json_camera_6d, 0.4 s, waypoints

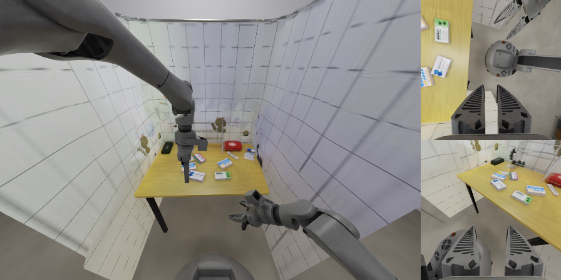R 134 365 614, -46 40 79, 70 -39 60, 91. L -113 183 574, -4 94 34, 14 35 -93, 36. Base. Head 0 33. Camera 769, 0 -84 -54
{"right": {"position": [0.134, 0.365, 0.614], "rotation": [-0.551, -0.828, 0.103, 0.697, -0.388, 0.603], "gripper": 0.091}, "left": {"position": [-0.113, 0.183, 0.574], "rotation": [0.989, -0.014, 0.147, 0.142, 0.345, -0.928], "gripper": 0.036}, "base": [0.000, 0.000, 0.000], "head": [0.000, 0.574]}

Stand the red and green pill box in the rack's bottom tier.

{"right": {"position": [0.135, 0.365, 0.614], "rotation": [-0.551, -0.828, 0.104, 0.698, -0.388, 0.602], "gripper": 0.092}, "left": {"position": [-0.113, 0.183, 0.575], "rotation": [0.989, -0.015, 0.144, 0.140, 0.346, -0.928], "gripper": 0.036}, "base": [0.019, 0.007, 0.000], "head": [0.000, 0.574]}
